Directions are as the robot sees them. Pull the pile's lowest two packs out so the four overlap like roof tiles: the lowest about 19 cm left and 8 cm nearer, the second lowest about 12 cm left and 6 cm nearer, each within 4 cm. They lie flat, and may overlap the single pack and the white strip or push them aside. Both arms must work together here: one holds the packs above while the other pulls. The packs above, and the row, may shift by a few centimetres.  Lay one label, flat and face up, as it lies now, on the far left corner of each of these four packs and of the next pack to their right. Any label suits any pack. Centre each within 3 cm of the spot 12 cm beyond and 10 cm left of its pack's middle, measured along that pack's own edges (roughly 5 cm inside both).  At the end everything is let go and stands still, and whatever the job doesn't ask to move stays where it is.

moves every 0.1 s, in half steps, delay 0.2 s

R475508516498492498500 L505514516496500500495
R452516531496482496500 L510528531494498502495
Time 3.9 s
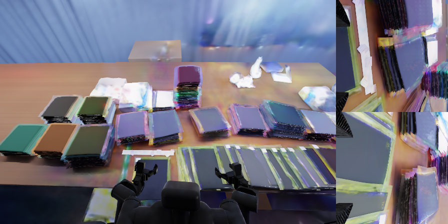C548 R591778361479558578597503524106e583764241 L455773367517556581598498481106e425765250

R421524551496472494491 L521546555490498503485
R404530562494466492490 L528560568486498503487e504516594
R390532569492462493486 L531568580484496503479e503510606
R390532571491462491490 L531572584482498503485
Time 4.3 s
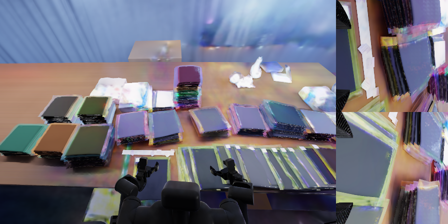C548 R579782368470562573593501538103e589764249 L458781375514561578598499483097e427768260

R390532571493460490488 L533570582482498503481
R388532571493460490492 L531564578484496503487
R388532571493460490489 L526550561488498503487e499488574
R388530573494460492492 L519538547492498502492e484482559
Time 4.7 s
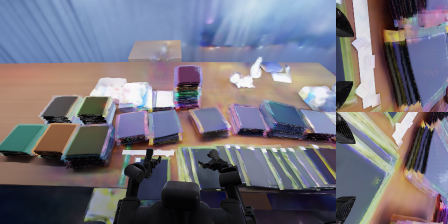C548 R557789382456568559579498561088e598763270 L463796391511571570599499486075e430769279

R392530573492462493489 L504522526494500502495
R394530573491462491492 L504506508
R392528571493462490489
R396530571493464490492 Le472490504
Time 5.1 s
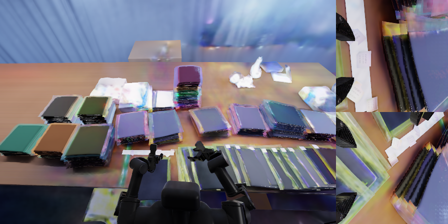C548 R535796396446573541559499581077e596757295 L466802399509575566599499486065e429767289

R415524557496470492492 Le466488504
R437518546498476492495 L494502500
R470510526498488494500
R489502511
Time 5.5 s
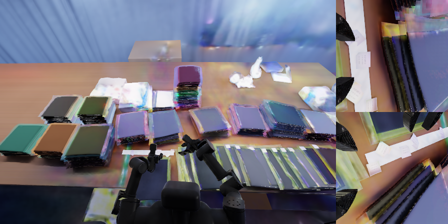C548 R516802408442578524538500592067e585749316 L466802399509575566599500486064e426766290

R500500502
hold
hold
hold
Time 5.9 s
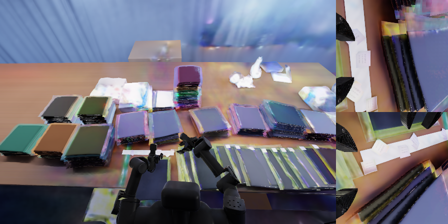C548 R514802411443579522536500593065e582747320 L466802399510575566599499486064e426766290

hold
hold
R476508503500490502500 L505510522500498502500
R456518509500482502500 L509520544500496502500
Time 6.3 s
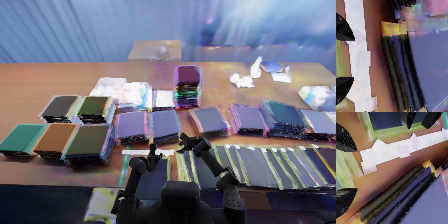C548 R514802410443579522535500594065e581746321 L466802399510575566599499486064e426765291

R439530514500474500494 L516528561500496498494
R429536518500468498494 L518534571500494498494
R451538515500478498495 L513536551500496500495
R479534511500490498500 L514536525e499492518
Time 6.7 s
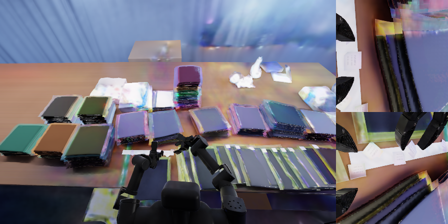C548 R503807412439578513520500598062e574743325 L467807408506574566600500490062e428764297

R498532506e477478515 L506532508e490494507
R500524502 L502524500
R508520503 L504520498
R502520502 L502520500
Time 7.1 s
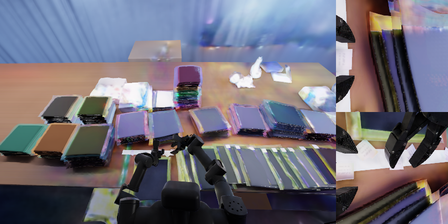C548 R497813413438578507512500599059e563737331 L468813414505574567600500491059e429763301

R500510502 L502514498
R500504502 L502506498
R502504502
R502504502
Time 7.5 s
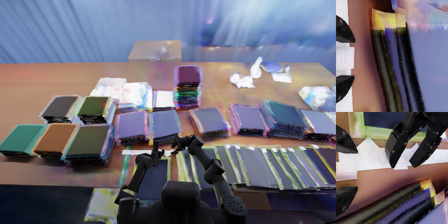C548 R498816413439579507512500599059e561736331 L469816414506574567600500491059e429763301

R504504500
R504504500
R504504500
R504504500
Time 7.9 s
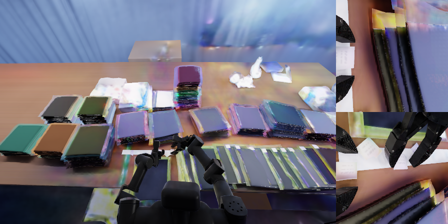C548 R498816414439579508512500599059e561736331 L469816414506574567600500491059e429763301

R502502500
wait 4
R502506500 L500504500
R502510500 L500508500
R502510500 L500508498
R504510498 L500508496
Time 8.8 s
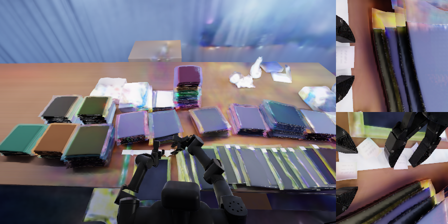C548 R498816414438578508512500599060e561736331 L469816414506574567600500491059e429763301

R504510498 L500508496
R504510498 L500508496
R504510498 L500508494
R504510496 L500506494
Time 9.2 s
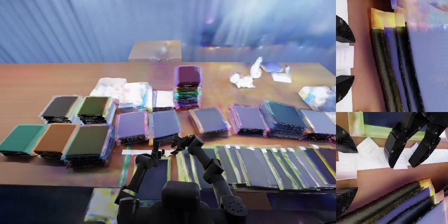C548 R497816414438578508512500599061e560735332 L469816414506574567600500491059e429763301

R504510496 L500506494
R504510496 L500506494
R504510496 L500506496
R504510496 L500506496
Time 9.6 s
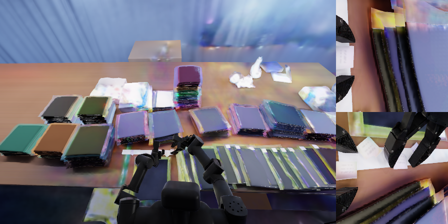C548 R497816414438578508512500599061e560735332 L469816414506574567600500491059e429763301

R504510496 L500506496
R504510496 L500506496
R504510496 L500506496
R504510496 L500510496
R504510496 L500514496
R504510496 L500514496
R504510496 L500514494
R504510496 L500514492
R504510496 L500514492
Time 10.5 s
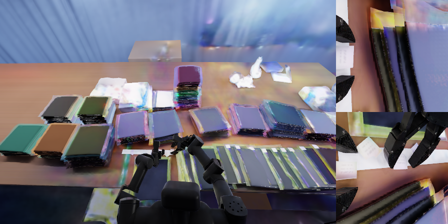C548 R497816414438578508512499599061e560735332 L469816415506573568600500491059e429763301

R504510496 L500514492
R504510496 L500514492
R504510496 L500514492
R504510496 L500514492
R504510496 L500514492
R504510496 L500514492
R504510496 L500514492
R504510496 L500514492
R504510496 L500514492
R504504496498502498460 L500508492498500500461
R504500496498502498460 L500502492498500500461
R504502498500500500467 L500504492496500500467
R506506500500500500484 L500506492496500500479
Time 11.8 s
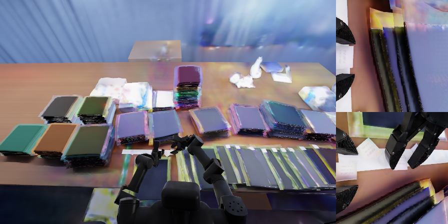C548 R497815414438578507512500599045e560736332 L469816415506573568600500491047e429763301

R506506500500500500484 L500506494498500500479
R506506500500502498484 L500506496498500500479
R506506500 L500506496
R504506498 L500506496
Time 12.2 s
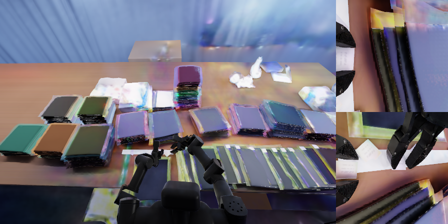C548 R497815414438578508512500599037e561736331 L469815414506574567600500491041e429763301

R504506498 L500506496
R506506498 L500506496
R506506498 L500506496
R504506498 L500506496
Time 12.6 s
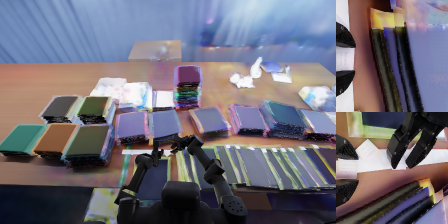C548 R497815414438578508513500599037e561736331 L469815414506574567600500491041e429763301

R504506498 L500506496
R504506500 L500506496
R504506500 L500506496
R504506498 L500506496
R504504498 L500506496
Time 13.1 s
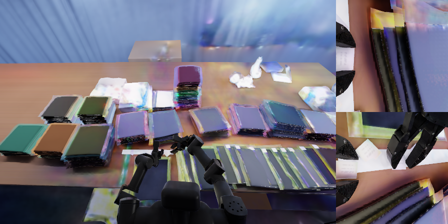C548 R497815414438578508512500599037e561736331 L469815414506574567600500491041e429763301

R504504498 L500506496
R504506498 L500506496
R504506498 L500506496
R504506498 L500506496
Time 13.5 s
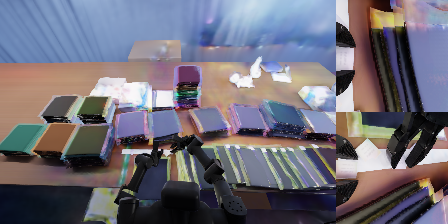C548 R497815414439578508513500599037e562736331 L469815414506574567600500491041e429763301

R508484507 L502484504
R511462515498504500490 L507460512498502500490
R543434511500520500490 L543428507502512500490
R560408504504530504490 L574398505506520500490
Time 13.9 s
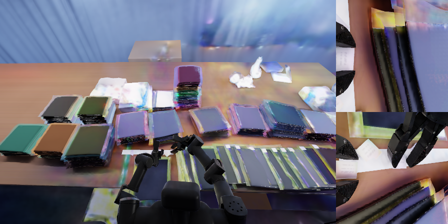C548 R499815414440579508514501599037e564737330 L469815413507575565599500490041e429762302

R592418492504536504490e625532452 L604400498506526498490
R606432489504538504490 L614408493506526498490
R616456493502538502490 L626430490504526500490
R618472497502540504490 L636448492504528500490e527470554
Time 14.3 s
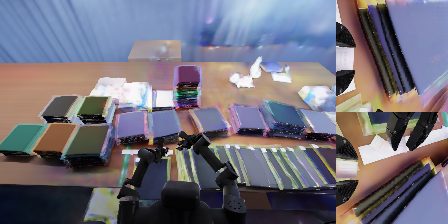C548 R516802415444580522537500593037e582742324 L485801411517576563597500475041e433760308

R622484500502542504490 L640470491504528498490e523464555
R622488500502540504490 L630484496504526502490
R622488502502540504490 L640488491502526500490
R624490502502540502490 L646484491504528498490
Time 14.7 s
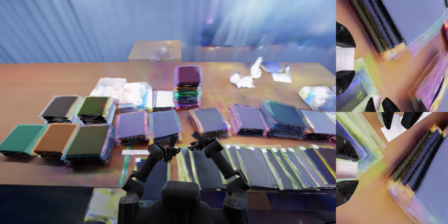C548 R542799414453580538563500577037e596746314 L512794408529575559590500456041e441755317

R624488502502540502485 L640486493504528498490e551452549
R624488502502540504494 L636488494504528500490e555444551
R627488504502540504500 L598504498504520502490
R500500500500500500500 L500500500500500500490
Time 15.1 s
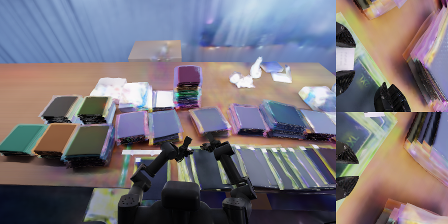C548 R569799414467580551583499555021e601749305 L540794405541575552579499439041e451749325

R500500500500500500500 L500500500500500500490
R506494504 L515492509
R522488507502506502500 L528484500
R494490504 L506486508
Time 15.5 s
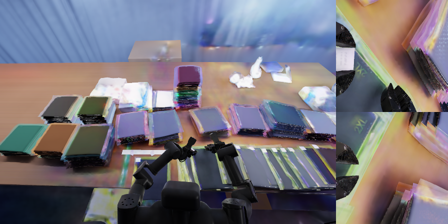C548 R578800413473581553589500547020e602750303 L546797403543576549576499435041e455746328

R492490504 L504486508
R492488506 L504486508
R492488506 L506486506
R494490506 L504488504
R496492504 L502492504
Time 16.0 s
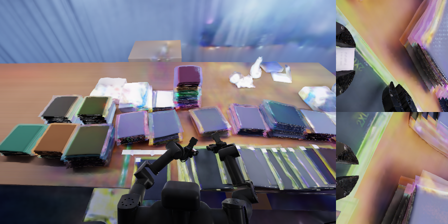C548 R580800413473580553589500545020e602750302 L548796403543575549576499434041e456745328

R496494502 L502496504
hold
hold
hold
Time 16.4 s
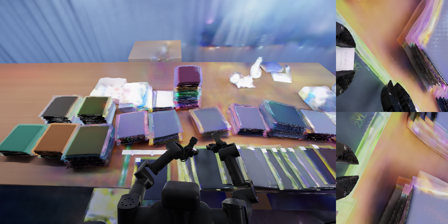C548 R580799414473580554589500546020e602750303 L549795404544575550576499434041e456745328

hold
L512504503502502500490
L527506508504502498490
L524514505
L514522501e501488510
L504516500e495488510
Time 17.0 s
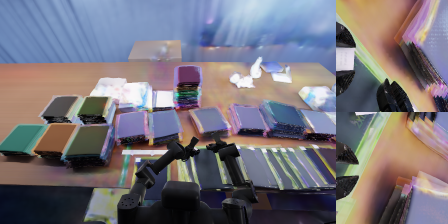C548 R579799414473580554589500546020e602750303 L552796405545573551575500434041e458744329

L494508504
L494502502
L496502500
L496504500
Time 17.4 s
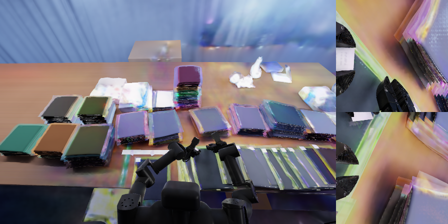C548 R579799414473580554589500546020e602750303 L553798405545573551575499434041e458743330

L498504500
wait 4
L496508496500502502490
L492516493
L494512494500500502515
L500504496498500500515
L502498498500500500512e498492506
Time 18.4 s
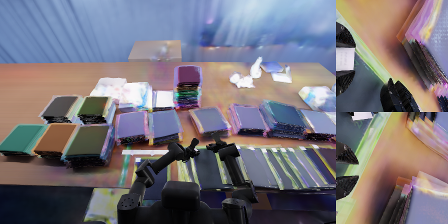C548 R579799414473580554589500546020e602750303 L552800405544574551575501434042e457743330

L502498500500500500505
hold
hold
hold
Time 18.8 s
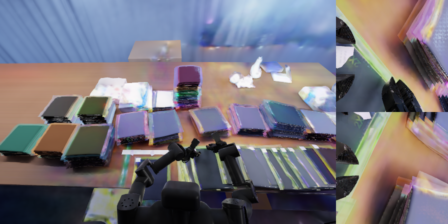C548 R579799414473580554589500546020e602750303 L552800404544574550575501434054e457743330

L496478498
L490456497498502500500
R480494503492510497509 L442466502498504502500
R460488506484518493509 L398488498498506504500
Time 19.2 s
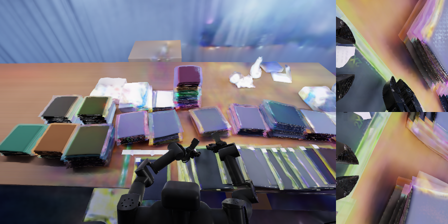C548 R579799414473580554589500546020e601750304 L551798403544575549574500433055e455743330

R427478517475524490524 L369510494496504506500
R417480517467534488519 L373512488494506506500
R419484515457542487529e434384632 L371514486494508506505
R407482512449552485521e384376641 L369514490496506506505
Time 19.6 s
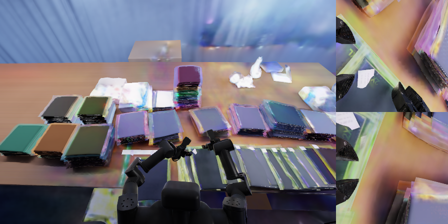C548 R571798415481586547594502534036e594747314 L531796402544577546572501430055e439742330

R402478508449552487522e370374630 L371516488496506506506
R402474502451548489514e365364617 L371518486494506506500
R424474497461534492508e401390582 L373516486494506506500
R451480491478516495500e445426545 L375516490496506506500
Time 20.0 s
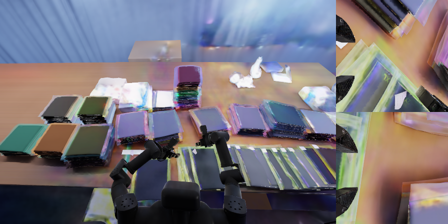C548 R561799418494594533599502513064e585735328 L505799400543581541568501427060e418738325

R492490498494504496500 L399512490496506504500
R516506499 L421510491496504504500
R508502500 L462504496
R506502502 L486502499e496504492
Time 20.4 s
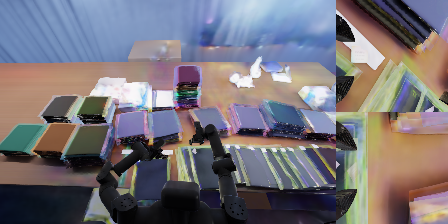C548 R552796417499598521600500502069e574723337 L482802398542583536565500424061e404732319

R504502500 Le502508496
R504502500 L504500498
hold
hold
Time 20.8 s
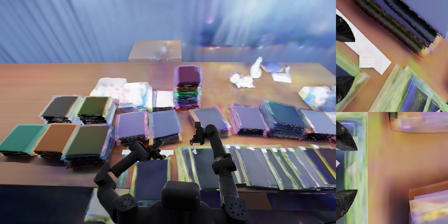C548 R553796418500598521600500502069e574722337 L478803397541584536565501424061e402731317

hold
R502522506
R501542512
R504548508
R500544506
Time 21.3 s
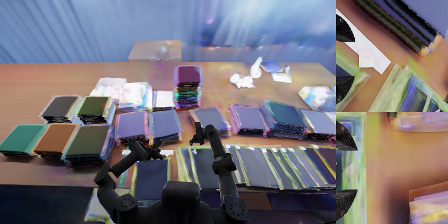C548 R553800419499598521600501502069e573722337 L478803397541584536565501424061e402731317

R500542502
R500538498
R500536498 L517512515
R498536496 L536526530
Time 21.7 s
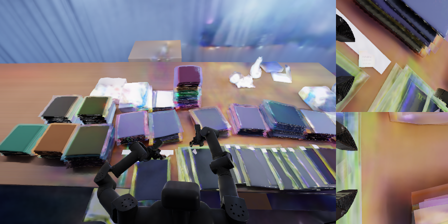C548 R554809420500598521600500502069e571720338 L479803397541584536565501424061e403731318

R498530494 L551540543
R498524496 L553546549
R498516496500500500489 L534544532
R498508494500500500489 L513542515
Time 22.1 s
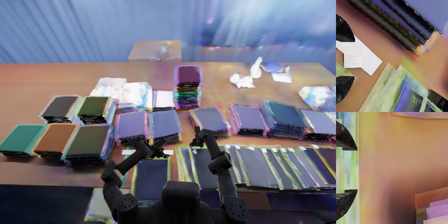C548 R554815420500598521600500502069e569721338 L487808404542584535564500423061e410734322

R496504494498500500484 L496534506
R498504494498500500489e500490504 L498528500
R496502496498498500487 L496516500500500500460
R514502499500498494491 L498508498500500500460
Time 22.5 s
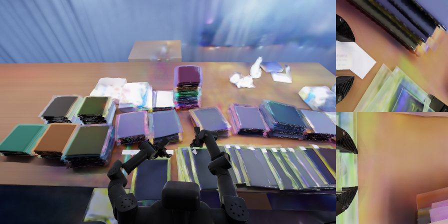C548 R553816419499598521600501501056e568722338 L490815407542584535564500423061e416737325

R504500500500500498494 L496504500500500502467
R494500498 L496506496498500502484
L496506496498500502484
L496506496498498502484
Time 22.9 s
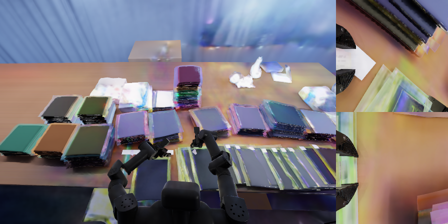C548 R553816419500598521600500502046e568721338 L491816408542583536564501423036e417737325

L496506496
L496506496
L496506498
L496504498
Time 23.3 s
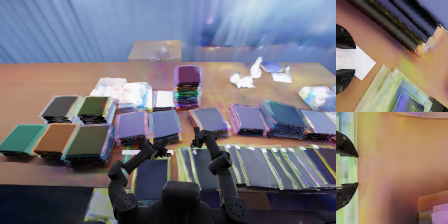C548 R553816419500598521600500502045e569721338 L491816408541584536564501424036e417737325

L496504498
L496504498
L498504498
L498504498
L496504498
L496504498
R498502500500500500495 L496504498
R496504500500500500495 L498504498
R494504500500500500476 L498504498
R494502500500500502478 L496504498
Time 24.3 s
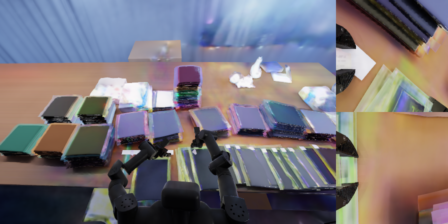C548 R554816419500598521600499502043e569721338 L491816408541584536564501424036e417737325

R494502500500500502484 L496504498
R494502500500500502484 L496504498
R496500500500500500484 L498504498
R496500500 L498504498
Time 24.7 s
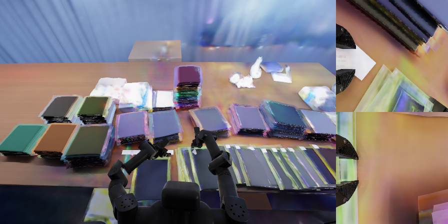C548 R553817419500598521600500501037e568721338 L491816408541584536564501424036e417737325

R496500500 L496504498
L496504498
L496504498
L498504498
L498504498
L496504498
L496504498
L496504498
L498504498
R496488506 L498504498
R497476514 L496504498
R501450516504500500490 L496504498
R509432511506500498490 L496504498
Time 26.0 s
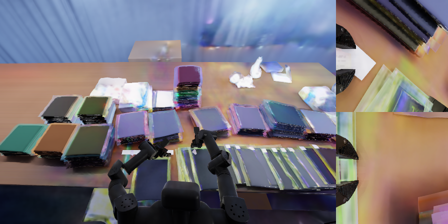C548 R552816419499598521600500502037e568720339 L491816408541584536564501424036e417737325

R514432505508500502490 L498504498
R512432501508500502490 L498504498
R546450499522496503490 L496504498
R576468497536492504490 L496504498
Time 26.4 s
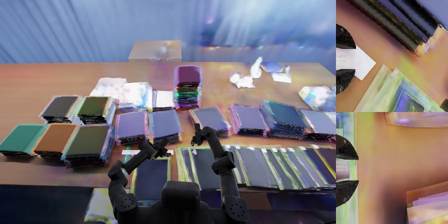C548 R553803421501597525600499502037e576722336 L491816408541584536564501424036e417737325

R607494487538494504490e648566397 L500482504500502500490
R605496485538492504490e636538391 L505460512
R609498483538490500490 L542434505502516500490
R605500481538492500490 L582416497504528498490
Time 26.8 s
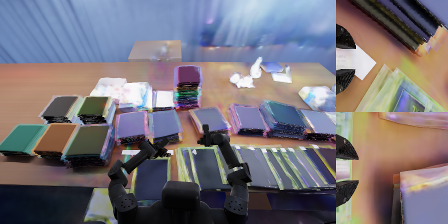C548 R568796422494588548600503506037e599734321 L490815407541585534564500423036e417736326

R605498481538492500490 L617430487504534498490
R605500479536492500490 L625450486504536500490
R603508480538494502490 L631472486502536500490
R601514482540494502490e532506408 L628486492502536500490
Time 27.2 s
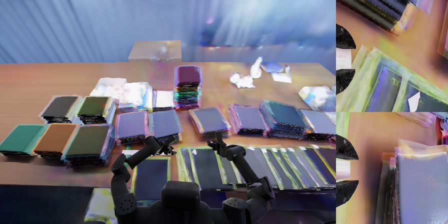C548 R588794421489569571599502514037e619736299 L507804404547584526548500412036e424731332

R569546480518496499490e503520448 L592510494502524500490
R541568483 L556526501502512500490e552512503
R512548497 L522532503
R508536498 L514526501
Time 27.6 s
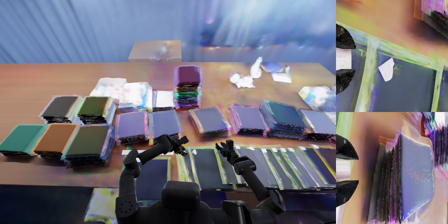C548 R604798419485553584598500518037e625737285 L529804402551584516529500404036e439728338

R504520498 L504510506
R504508498 L504498502
L506494502
L504494502
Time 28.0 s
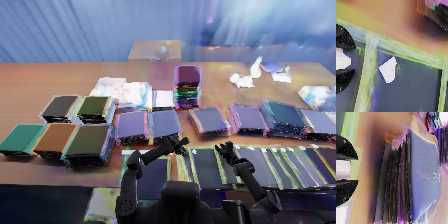C548 R605804418485553583598500518037e622739285 L530809402551584515528500404036e442731338

L504494502
L504494502
L504494502
L504496502
L502496504
L502496502
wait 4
R502502494
R501504486
R501502490502500502515
R502500498500500502515
